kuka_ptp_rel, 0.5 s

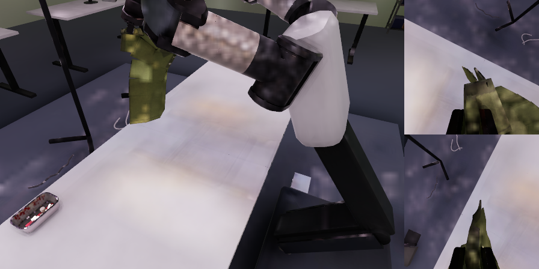R joints -134 -37 60 -48 -68 109 14, 519 -105 548, 42 -23 -88, -84 -46 -28, 12. L joints -129 59 -68 -74 86 94 13, 514 133 520, 47 0 -88, 41 -88 22, 12. Camera -84 792 755, 36 -70 -61, -89 -46 0

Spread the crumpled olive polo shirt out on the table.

R: GRIP(8.5)
L: GRIP(7.7)
